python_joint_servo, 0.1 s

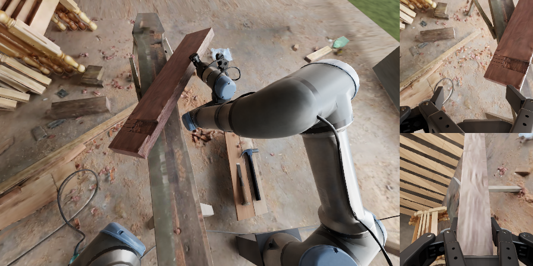R joints -64 -144 -90 34 82 70, 843 -84 531, 90 28 -34, -19 -45 -87, 46. L joints -45 -54 -110 -84 71 40, 376 372 851, 48 1 -88, 0 -100 -1, 88. Camera 153 20 1118, 45 -13 -89, -13 -99 8
right.servo_j([-1.119, -2.512, -1.571, 0.593, 1.435, 1.226])
right.gripper.move(0.046)
left.servo_j([-0.788, -0.948, -1.923, -1.461, 1.240, 0.706])
left.gripper.move(0.088)

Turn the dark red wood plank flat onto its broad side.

right.servo_j([-1.136, -2.535, -1.511, 0.571, 1.509, 1.211])
right.gripper.move(0.006)
